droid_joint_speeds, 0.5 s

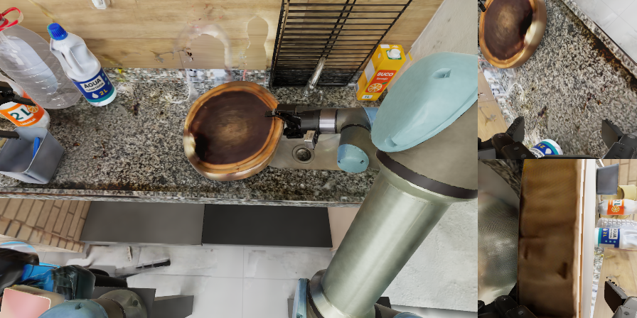R joints 73 -56 120 -152 -24 -4, 587 -85 55, 24 89 -39, 8 38 92, 88. L joints 118 -96 113 -120 -123 -24, 425 514 272, 39 -40 -83, -63 54 -56, 87. Camera 87 -6 745, 46 2 -89, 3 -100 -1

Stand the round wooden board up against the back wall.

[-0.01, -0.15, 0.06, 0.22, -0.01, -0.15, 0.00, 0.00, 0.00, 0.00, 0.00, 0.00, 0.00, 0.00]
